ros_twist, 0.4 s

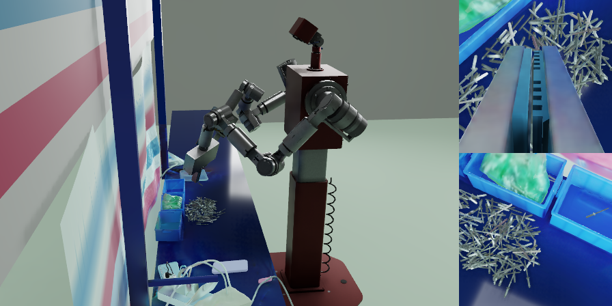R 445 -13 247, 58 29 -76, 44 -90 -1, 74. L 487 117 157, 18 -40 -90, -67 -72 18, 1. Camera 518 1777 866, -9 -93 -34, -100 10 0

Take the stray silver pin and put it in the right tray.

right_twist: {linear: {x: 0.000, y: 0.000, z: 0.000}, angular: {x: 0.00, y: 0.00, z: 0.00}}
right_gripper: {position: 0.074}
left_twist: {linear: {x: 0.006, y: -0.064, z: 0.044}, angular: {x: -0.25, y: 0.23, z: 0.64}}
left_gripper: {position: 0.000}
